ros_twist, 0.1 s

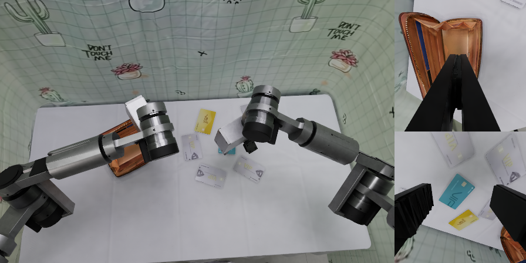R 459 -110 99, 7 6 -100, -48 88 2, 70. L 479 139 122, 23 19 -96, -84 -47 -29, 0. Camera 190 14 832, 39 -2 -92, -5 -100 0

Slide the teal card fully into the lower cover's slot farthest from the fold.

right_twist: {linear: {x: 0.031, y: 0.010, z: -0.060}, angular: {x: -0.10, y: -0.38, z: -0.88}}
right_gripper: {position: 0.070}
left_twist: {linear: {x: 0.000, y: 0.000, z: 0.000}, angular: {x: 0.00, y: 0.00, z: 0.00}}
left_gripper: {position: 0.000}
